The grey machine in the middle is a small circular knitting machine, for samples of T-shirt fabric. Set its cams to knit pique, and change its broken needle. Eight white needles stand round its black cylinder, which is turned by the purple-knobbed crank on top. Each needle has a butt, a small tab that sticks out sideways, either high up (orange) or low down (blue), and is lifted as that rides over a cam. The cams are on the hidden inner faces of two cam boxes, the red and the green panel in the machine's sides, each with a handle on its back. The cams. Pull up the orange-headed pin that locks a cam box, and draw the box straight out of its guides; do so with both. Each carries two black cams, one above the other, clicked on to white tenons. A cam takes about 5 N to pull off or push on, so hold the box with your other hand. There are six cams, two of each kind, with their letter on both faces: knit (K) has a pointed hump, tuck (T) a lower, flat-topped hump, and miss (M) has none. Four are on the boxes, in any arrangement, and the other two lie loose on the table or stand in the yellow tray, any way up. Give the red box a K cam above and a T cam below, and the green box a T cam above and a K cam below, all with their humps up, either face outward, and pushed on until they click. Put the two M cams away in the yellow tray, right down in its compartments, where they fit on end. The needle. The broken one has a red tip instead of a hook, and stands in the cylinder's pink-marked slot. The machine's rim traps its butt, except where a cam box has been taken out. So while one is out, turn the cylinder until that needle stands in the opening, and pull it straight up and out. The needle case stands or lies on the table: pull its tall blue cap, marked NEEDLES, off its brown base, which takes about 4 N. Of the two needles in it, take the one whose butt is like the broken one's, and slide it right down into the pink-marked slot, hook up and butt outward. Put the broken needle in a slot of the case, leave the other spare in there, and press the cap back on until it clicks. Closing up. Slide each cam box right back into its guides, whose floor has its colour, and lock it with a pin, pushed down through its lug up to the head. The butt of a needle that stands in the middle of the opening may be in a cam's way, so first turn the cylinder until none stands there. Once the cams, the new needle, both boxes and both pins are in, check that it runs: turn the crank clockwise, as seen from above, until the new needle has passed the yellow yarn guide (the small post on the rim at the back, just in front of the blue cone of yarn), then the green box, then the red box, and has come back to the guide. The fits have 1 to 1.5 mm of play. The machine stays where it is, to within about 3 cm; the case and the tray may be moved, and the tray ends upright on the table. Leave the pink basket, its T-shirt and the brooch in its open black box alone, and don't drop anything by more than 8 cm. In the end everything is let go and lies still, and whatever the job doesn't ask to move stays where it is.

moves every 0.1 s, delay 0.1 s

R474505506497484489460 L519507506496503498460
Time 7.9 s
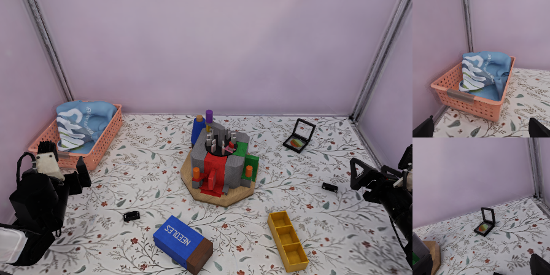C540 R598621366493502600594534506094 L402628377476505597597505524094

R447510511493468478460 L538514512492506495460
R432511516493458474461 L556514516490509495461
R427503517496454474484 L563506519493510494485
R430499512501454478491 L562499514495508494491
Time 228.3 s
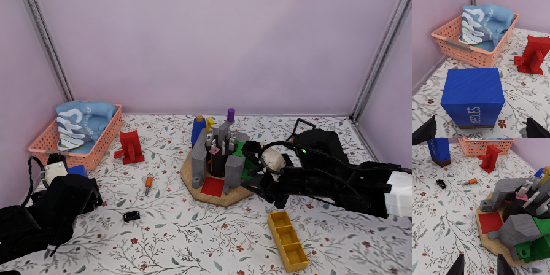C540 R524618360427551545544485588032 L413634360471540587595499532090

R528499552495479502500 L495504497498497500500
R522520552495482504500 L497503498498497500500
R516532549496483506500 L498502499
R516542541497487507500
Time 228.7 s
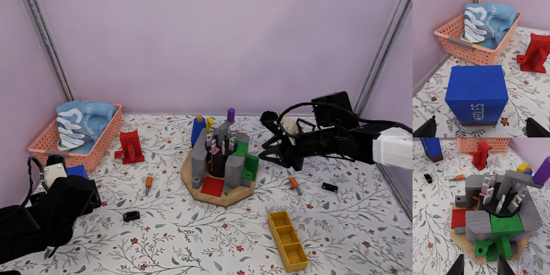C540 R536623380422553534535491593032 L412635359469541586594500534090

R519544540498492509500
R506541529498494507500
R492540519496495505500
R484523508498495504500
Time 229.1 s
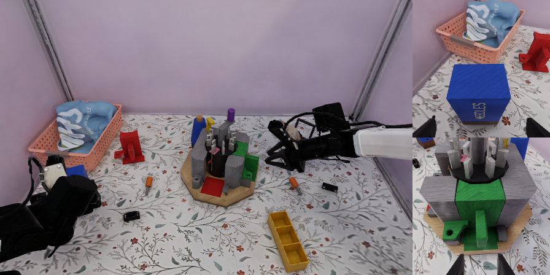C540 R542641390420553529533499594032 L412635359468542585594500535090

R484507502500495504500
R489493502501496504500
R493491502501497504500
R494493501500497503500
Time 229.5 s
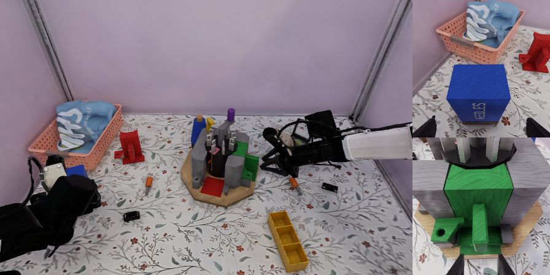C540 R539645390419552527531500595032 L412635359468542585594500535090

R494493501500497503500
R495494501500498503500
R496497501
R498502499
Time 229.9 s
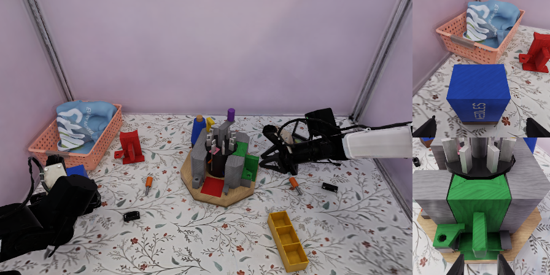C540 R538642390417549526529499596032 L412635359468542585594500535090

R499503499
R499503500
hold
hold
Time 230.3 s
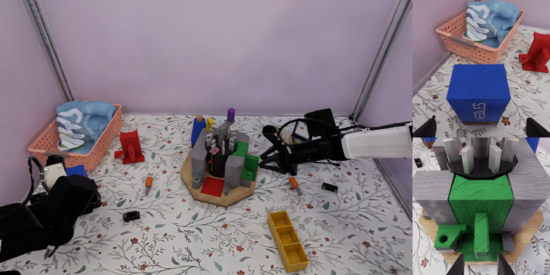C540 R538643390417549525529500596032 L412635359468542585594500535090

hold
hold
hold
R494502505
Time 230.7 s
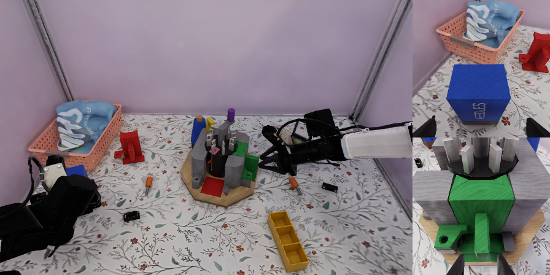C540 R537643390417549525529501596032 L412635359468542585594500535090

R489504508501502500500
R487505509
R488508508
R492507509501503499500
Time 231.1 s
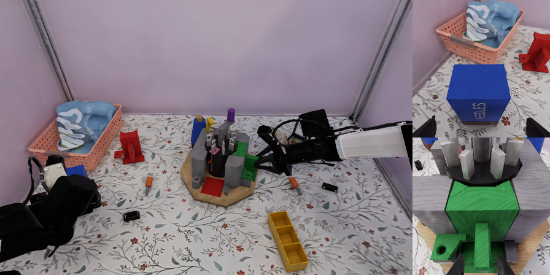C540 R534644391416548524528501596032 L412635359468542585594500535090

R494506509502503499500
R495506507501502498500
R495506505
R495507504
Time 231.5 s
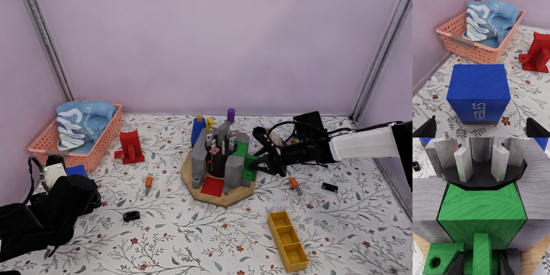C540 R531646392416548524528501596032 L412635359468542585594500535090

R496508502500501498500
R498507503
R500505503
R501503504501502498500
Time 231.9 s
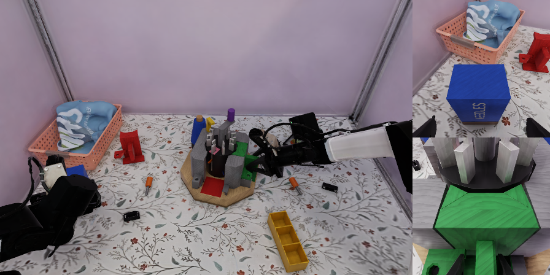C540 R529647392416548523527502596032 L412635359468542585594500535090

R502503504501502498500
R502503504501502498500
R502503504501502498500
R502503504501502498500
R502503504501502498500
R501503503
R501503503
R501502502500501498468 L500500500500500500478
R501502502500501498468 L500500500500500500478
R501502502501501499484 L500500500500500500486
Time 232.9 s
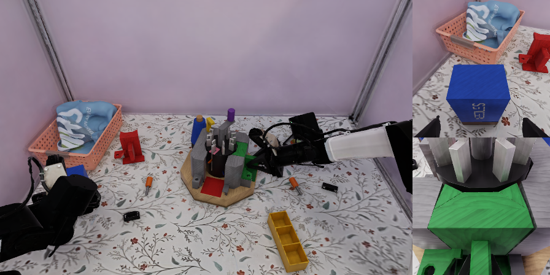C540 R529647393416549524528501596014 L412635359468542585594500535075

R500502499500500500486
R500502499500500500486
R500502499500500500486
R512502493500498500490 L513484498495510500500
R524503488501497500490 L526468495489520501500
R534503486500498500490 L552458499490532497500
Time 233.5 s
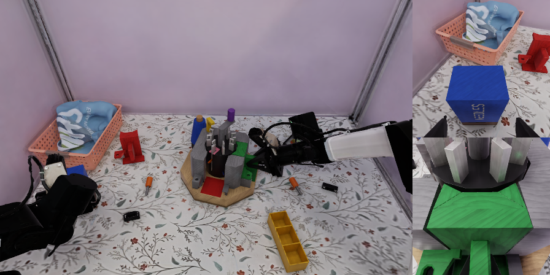C540 R529647393416549524528500596014 L414630360471543586595500532068

R542503484499499499490 L570461501492539495500
R542506481495500497490 L580487497490544498500
R538509478492501497490 L584503493490546501500
R531495477491501497490 L587506488492548501500
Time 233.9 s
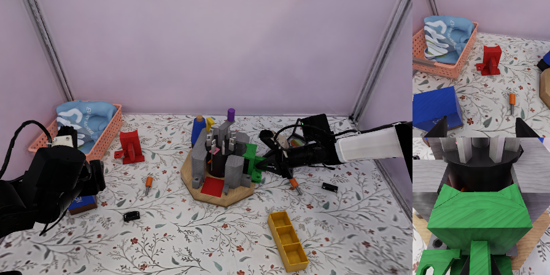C540 R538647391416548523527500596014 L433618361503547588600495499068

R527481477490501497490 L589499484495549498500
R516458474494499501490 L589489478499549496500
R504437473499496506490 L589480474502549493500
R492426462503493510490 L587478467505550493500
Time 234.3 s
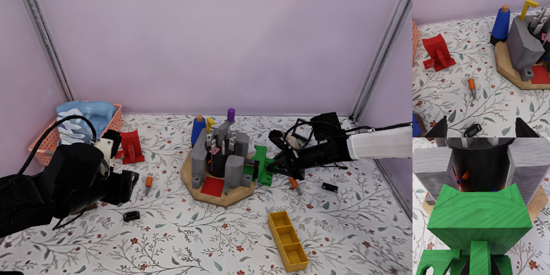C540 R543644386418553522530506595014 L455619357537552577591496458068

R485422452505490513490 L585477462506550493500
R481428438503487515490 L581474455508551492500
R480439425499484516490 L578470450510551491500
R482447422499482518490 L570469450511547489500
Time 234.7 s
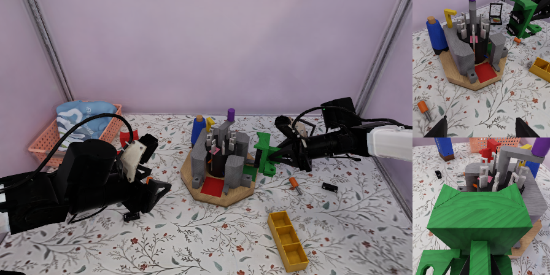C540 R540625378414546523524498597014 L474617350564549559569496428068

R483447423500481520490 L563469451512542488500
R475452426504476523490 L555476462509532490500
R467455430509472525490 L549482472507524491500
R460474440508469525490 L542492483503517494500
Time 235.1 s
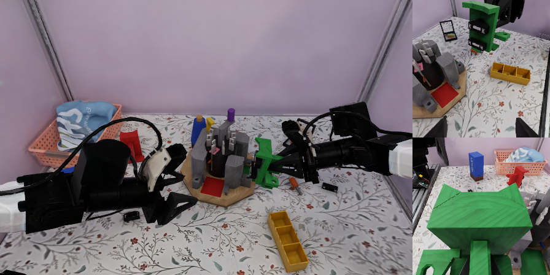C540 R532613356405530507506497600014 L492612339584541536539500408068

R459491450506468522490 L536501489501512496500
R463516460498472515490 L525500490500510497500
R466537466492475508490 L516494489501508496500
R481528474492482505490 L510488488501507495500
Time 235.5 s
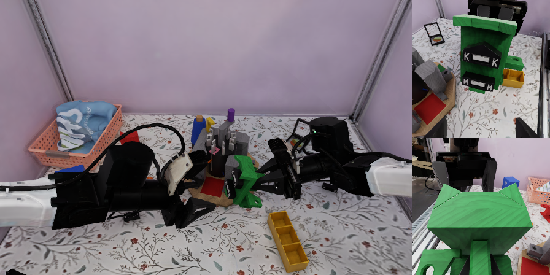C540 R517619345403518482482498598014 L499617339584543532535500406068

R494509481496488505490 L509485488501507494500
R503489487501492507490 L508486489501507494500
R506482489502494507490 L507487489501507495500
R507486489501494505490 L506488490501506496500
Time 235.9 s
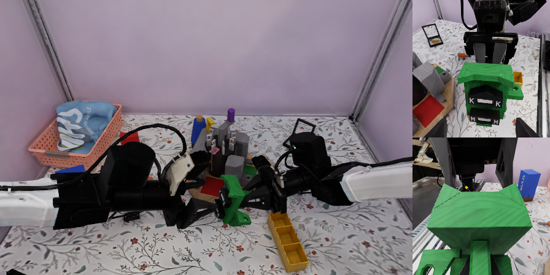C540 R514625342404516476476501597014 L500615338586541530533500406068

R507488489500494504490 L504491492501504497500
R507490490500495504490 L502494495500502498500
R506491492500497503490 L500497498
R504494496 L499498500
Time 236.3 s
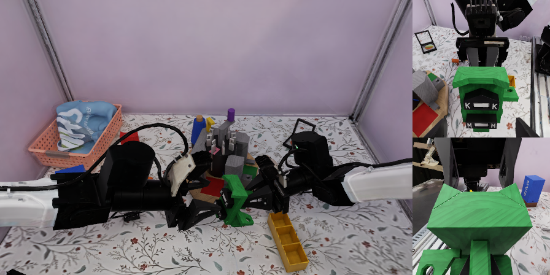C540 R515622340405513472471501596014 L502613336588539527529500404068

R501497499 L498499501
hold
R500502502
R500502502 L499502501
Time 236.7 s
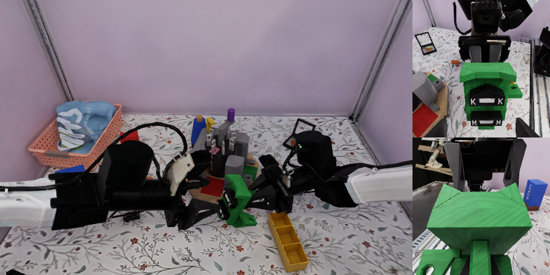C540 R516621339405512471470500596014 L501612336589538527529500404068

R499502502 L499502501
R499502502 L499502501
R499502501 L499502501
R499502502 L499502501
R499502501 L499502501
R499502501 L499502501
R499502501 L500502500
R499502501 L500502500
R499502501
R499502501
hold
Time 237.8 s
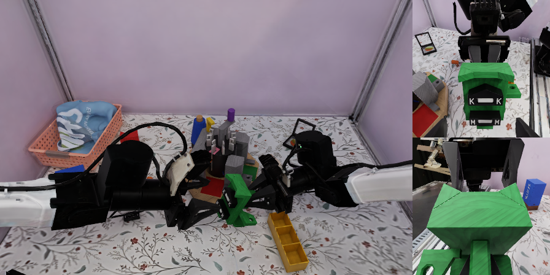C540 R516621339405512471471500596014 L501613336589538527529500404068

hold
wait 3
L502503500501501498500
L504506500502501496500
L504513500501501497500
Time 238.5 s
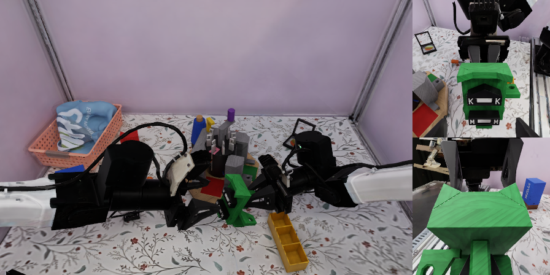C540 R516622339405512472471501596014 L502612336589537527529500404068

L503522499
L500535498
L499539498498500503500
L499531498498500503500
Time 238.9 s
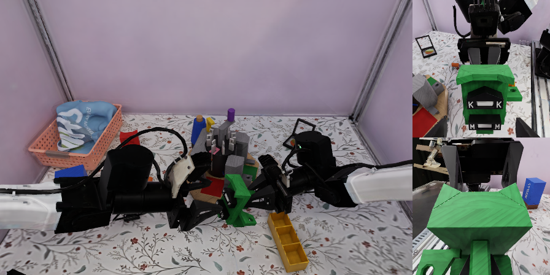C540 R516622339405512472472501596014 L502616336589536527529500404068

L503524499
L505520499
L504519499
L505519499
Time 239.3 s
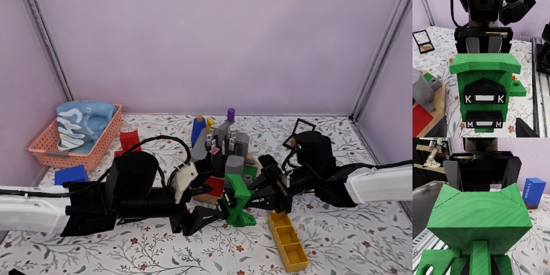C540 R516622339405512472472501596014 L504620336589537526528500404068

L505516499
L505515500
L506515500499500502500
L506513501
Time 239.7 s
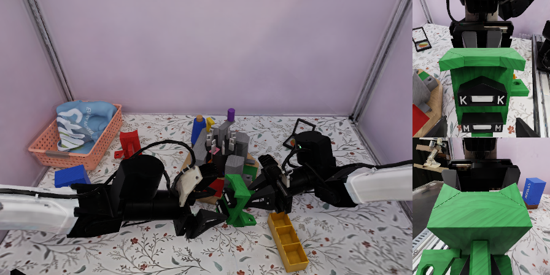C540 R516622339405512472472501596014 L505622336589538525528499404068

L507512501
L506507501
L505502501
L503499501
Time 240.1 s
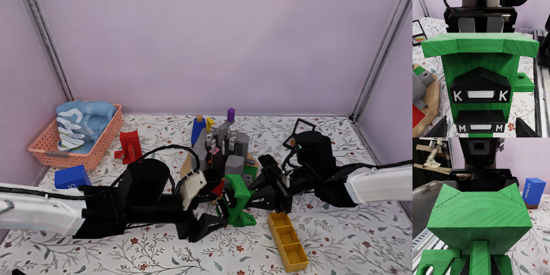C540 R516622339405512472472501596014 L506626336588541525528499404068

L503498502
L503498501
L503499501
L503500501
L502501501
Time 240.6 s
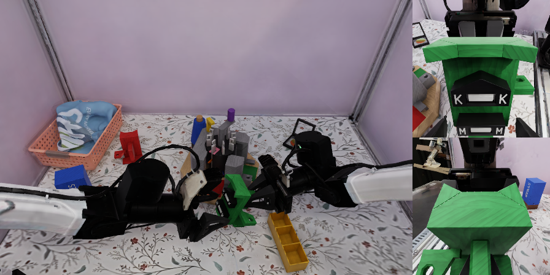C540 R516622339405512472472501596014 L507625336589539525528499404068

L500502501
hold
hold
L499502500
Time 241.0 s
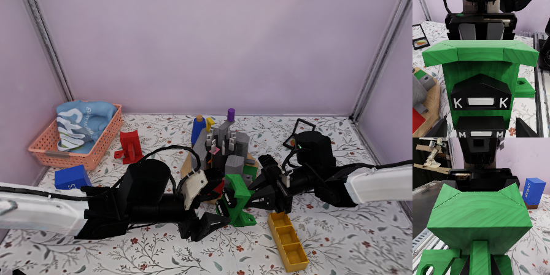C540 R516622339405512472472501596014 L507625336589538526528499404068

L499502500
L492503498499501502500
L484504496498500504500
L482499496499500502500
L481494495500500500500
L487499496
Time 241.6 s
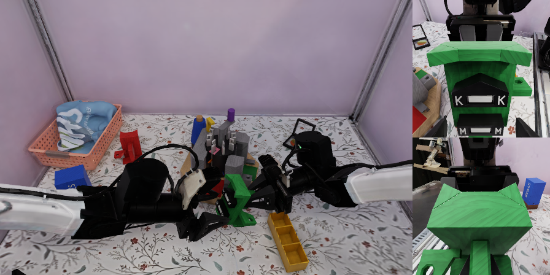C540 R516622339405512472472501596014 L505622336589537526528500404068

L494507498
L497512499498500503500
L499514500498500503500
L502515500498501503500
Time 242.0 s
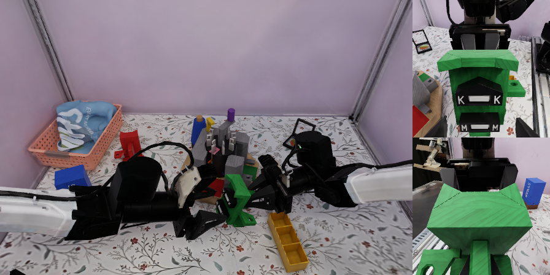C540 R516622339405512472472501596014 L505621335590536526528500404068

L503513500498501503500
L504511500
L505507500
L506504500
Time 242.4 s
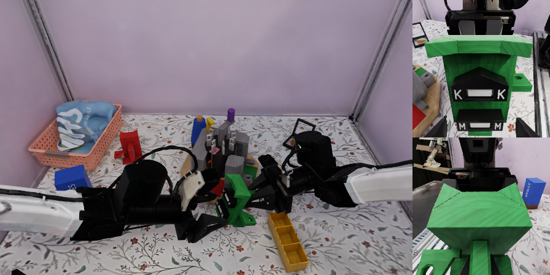C540 R516622339405512472472501596014 L506626336588539525528499404068

L505501501
L503498501
L502496501
L502495500
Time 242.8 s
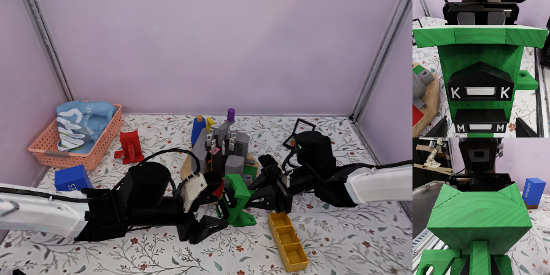C540 R516622339405512472472501596014 L506627336588540525528499404068

L502496500
L502496500
L502497500
L501497500
L501497500
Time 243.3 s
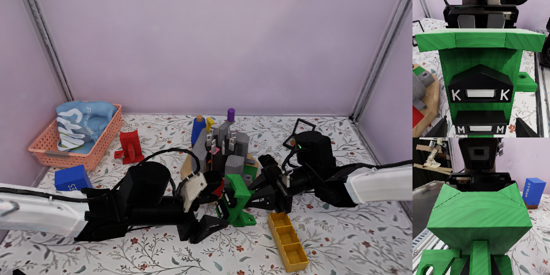C540 R516622339405512472472501596014 L507627336588539525528499404068

L501498500
hold
hold
hold
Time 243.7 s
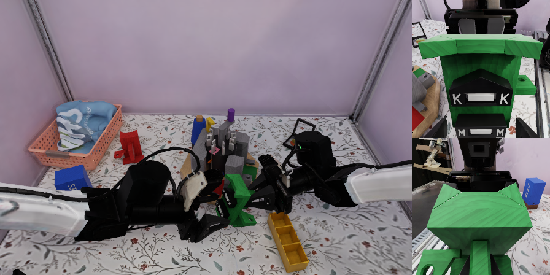C540 R516622339405512472472501596014 L507626336589539526528499404068

hold
L500501500500500501460
L499501500500500501460
L500501500500500501460
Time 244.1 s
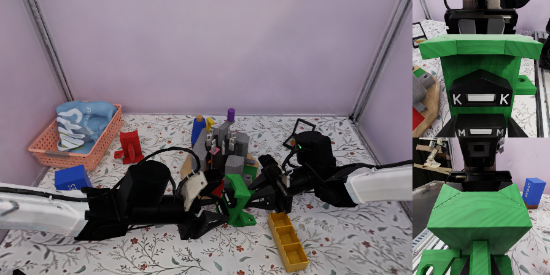C540 R516622339405512471471501596014 L507626336589539526528499404043

L499502500500500501460
L499501500500500501460
L499501500500500501460
L494501499499500502490
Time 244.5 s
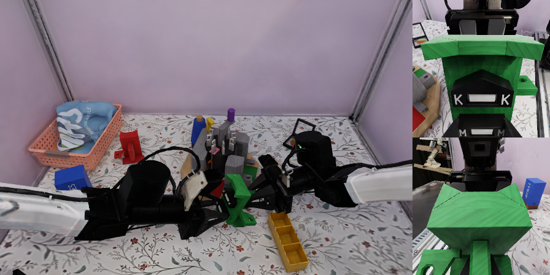C540 R516622339405512472471501596014 L507626336589539526528499404043

L489501498
L485499496
L482498494
L474504490497501505490
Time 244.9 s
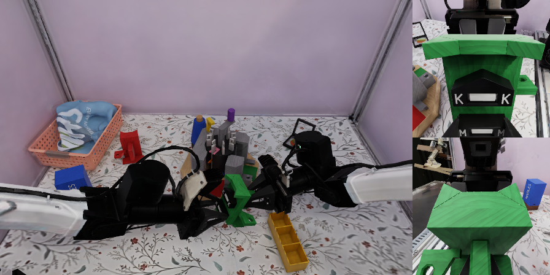C540 R515621339405512471471499596014 L506625336588539526528499404043

R502503501 L466511487494501509490
R502503501 L452524487486495515490
R502503501 L441536487479490521490
R501503500 L438551489472484528490
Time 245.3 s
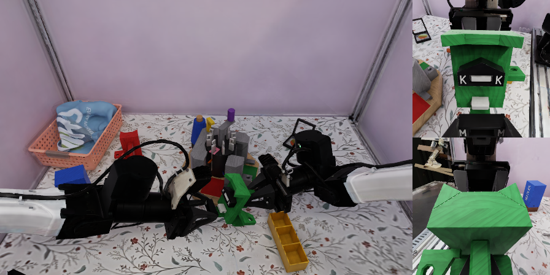C540 R515621339405512471471499596014 L497623333585546525531495405043

R501503499 L438562491468481534490
R501502499 L442560491468478536490
L446547493471476535490
L453539496474475533490
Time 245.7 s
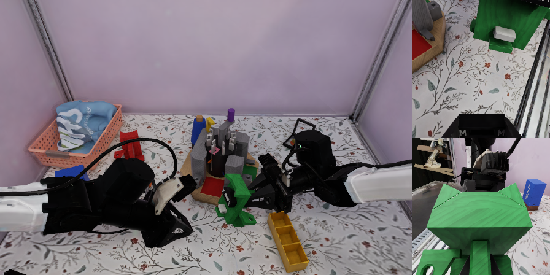C540 R515621339405512471471500596014 L484635331564574521549481415043

L456539497475475533490
L460546501475474536490
L461549503476473538490
L468549507479474537490
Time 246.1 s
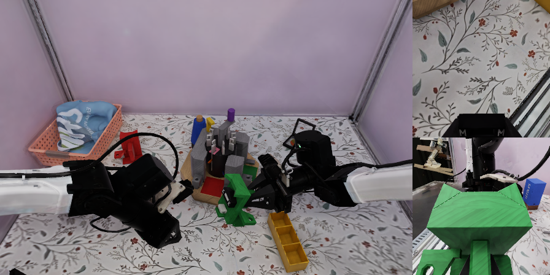C540 R515621340405512471471501596014 L478645332535593513571482432043

L473547508483476535490
L480543507488482527490
L485538506492488519490
L484528502496493512490
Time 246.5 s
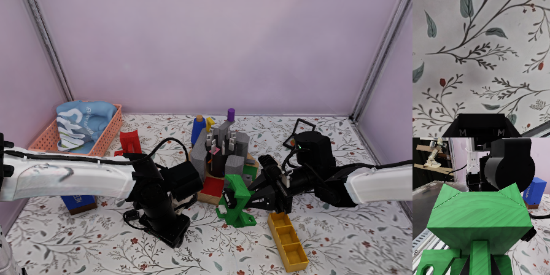C540 R516622339405512471471501596014 L477659335509600503585494448043

L484519501498495508490
L484514500499497506490
L483514499498497506490
L482514498498498507490
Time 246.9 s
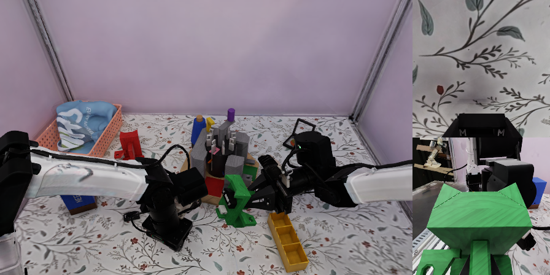C540 R516622339405512471471501596014 L477662336507600502586495449043

L481514497498498508490
L481512496498498507490
L481510496498498507490
L481510496498498507490
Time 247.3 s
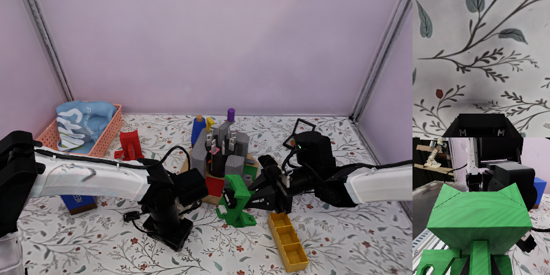C540 R516622339405512471471501596014 L477663336506600502586496450043

L481510496498498507490
L481509496498498507490
L484508496498499506490
L490504497498499504490
L495502498
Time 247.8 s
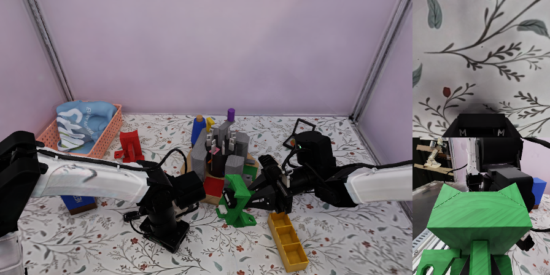C540 R516622339405512471471501596014 L473666336502600501587499451043

L497500498
hold
hold
hold
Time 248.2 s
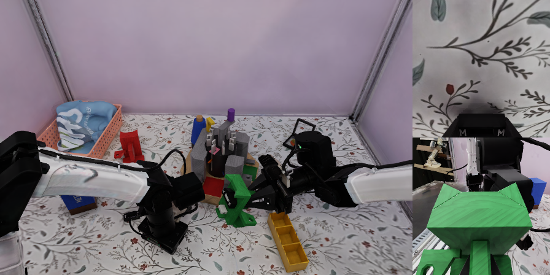C540 R516622339405512471471501596014 L472666335500600501587500451043

hold
hold
L501499500500500499520
L501499500500500499520
L512478501503506492519
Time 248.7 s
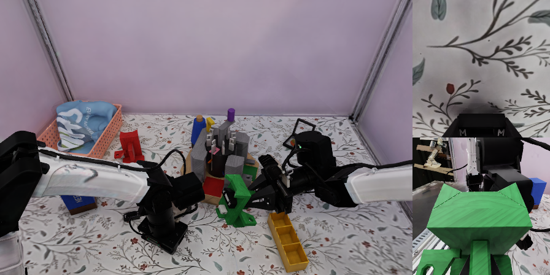C540 R516622339405512471471501596014 L472666335500600501587500451061

L522457503506512485500
L528438502512519475500
L532424500518524467500
L532420496522527462500
